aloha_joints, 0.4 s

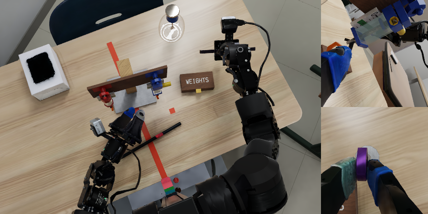R joints 30 32 -6 60 29 -10 -60, 397 -337 133, 47 -18 -87, -33 -94 2, 6. L joints -3 -32 41 88 -84 -31 1, 288 3 217, 62 -78 8, -44 -26 86, 69. Camera 76 21 1105, 21 -9 -97, -39 -92 0
[-0.048, -0.560, 0.715, 1.542, -1.463, -0.534, 0.016, 0.76, 0.523, 0.558, -0.109, 1.054, 0.511, -0.170, -1.049, 0.07]

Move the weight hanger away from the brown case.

[-0.047, -0.560, 0.715, 1.542, -1.463, -0.534, 0.016, 0.77, 0.257, 0.554, -0.081, 1.480, 0.486, -0.384, -1.166, 0.00]
